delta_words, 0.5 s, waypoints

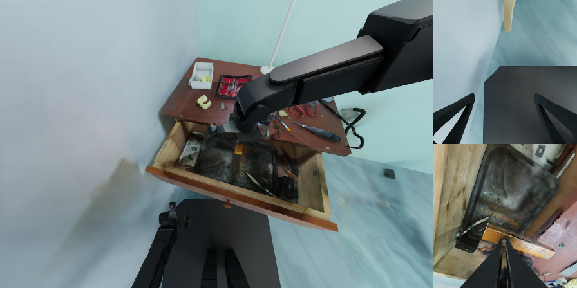R 81 354 214, 0 100 0, -21 0 98, 5. L -200 745 1, -1 86 50, 100 1 0, 99. Base. Camera 382, 0 87 50, 100 0 0

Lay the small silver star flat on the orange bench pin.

R near 2 tipaway 0 open 46 L right 0 tipaway 0 B500500500
